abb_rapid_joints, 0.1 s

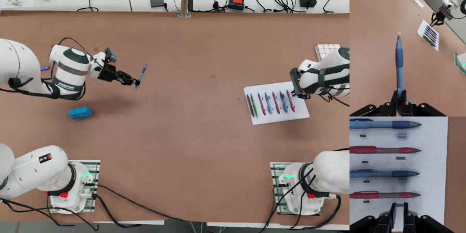R joints -14 11 6 -150 -2 162 -103, 429 -581 35, 0 1 -100, 99 11 0, 16. L joints 28 9 -43 -142 -75 131 93, 425 231 161, -4 -82 -57, -71 -38 59, 10. Camera -38 56 1038, 32 0 -95, 0 -100 0
T_ROB_R: MoveAbsJ [-14.4,10.9,6.4,-149.9,-1.6,161.7,-103.4], vmax, fine, tool0;
T_ROB_R: g_MoveTo 16.3;
T_ROB_L: MoveAbsJ [27.5,9.0,-43.0,-141.7,-75.4,131.1,93.1], vmax, fine, tool0;
T_ROB_L: g_MoveTo 10.0;

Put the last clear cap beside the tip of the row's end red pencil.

T_ROB_R: MoveAbsJ [-13.7,13.4,5.5,-148.8,-3.7,162.7,-102.5], vmax, fine, tool0;
T_ROB_R: g_MoveTo 0.0;
T_ROB_L: MoveAbsJ [26.8,10.2,-43.4,-141.2,-77.3,133.1,93.4], vmax, fine, tool0;
T_ROB_L: g_MoveTo 0.0;
